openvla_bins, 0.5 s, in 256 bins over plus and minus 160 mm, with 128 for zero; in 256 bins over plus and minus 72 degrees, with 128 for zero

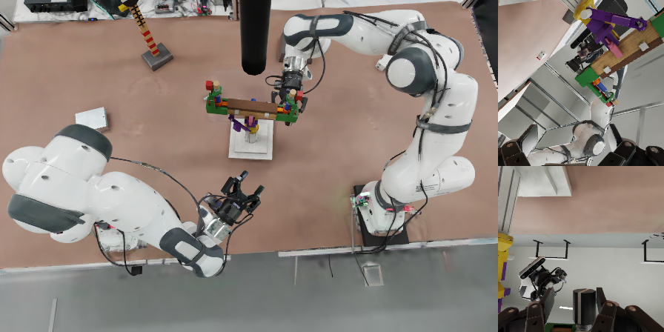R 141 -177 1048, -16 99 -4, 99 16 3, 54. L 20 43 930, 62 -77 11, -60 -57 -55, 84. Camera 1164, 0 -29 -96

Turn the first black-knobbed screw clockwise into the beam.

129 128 128 126 143 182 165 128 128 128 128 128 128 255
